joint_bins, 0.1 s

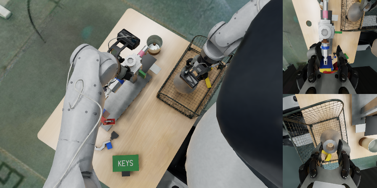R joints 3 -10 -54 -122 -52 -8 17, 193 -227 169, 12 45 -88, 97 -26 0, 48. L joints 6 -79 -2 -75 13 -30 -64, 403 -77 321, -8 -35 -93, -100 6 6, 44. Camera 220 101 1107, 11 -17 -98, -84 -54 0

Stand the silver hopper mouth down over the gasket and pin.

128 128 128 128 128 128 128 7 128 127 129 130 130 127 129 94
